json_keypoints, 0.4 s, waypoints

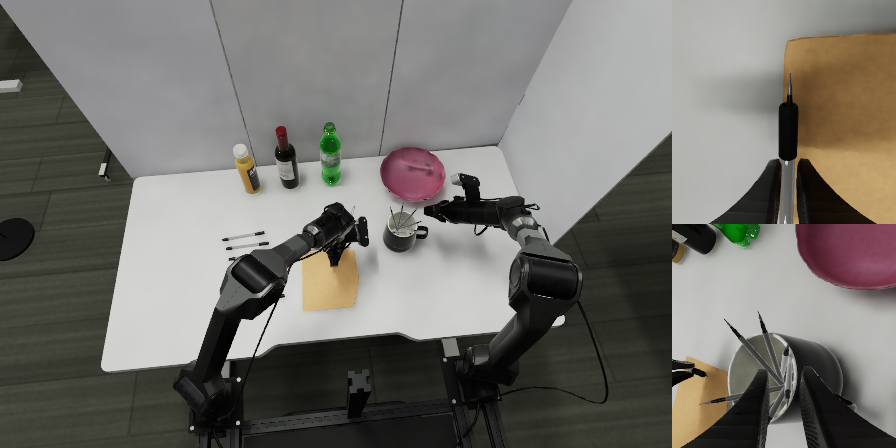R 397 -260 150, 47 62 -63, 21 -77 -60, 16. L 363 9 49, 17 10 -98, -99 2 -16, 8. Camera -133 16 1063, 49 -2 -87, -8 -100 -2
{"right": {"points": [340.6, -334.4, 225.5, 393.5, -246.3, 161.0, 401.2, -274.4, 139.2]}, "left": {"points": [343.2, -3.3, 166.6, 349.0, 9.5, 46.6, 377.0, 8.9, 51.2]}}

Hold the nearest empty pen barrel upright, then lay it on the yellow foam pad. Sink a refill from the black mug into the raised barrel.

{"right": {"points": [340.6, -334.4, 225.5, 393.5, -246.1, 161.2, 401.3, -274.6, 139.0]}, "left": {"points": [341.4, -10.2, 154.1, 351.2, 3.5, 34.9, 370.9, 3.0, 38.1]}}
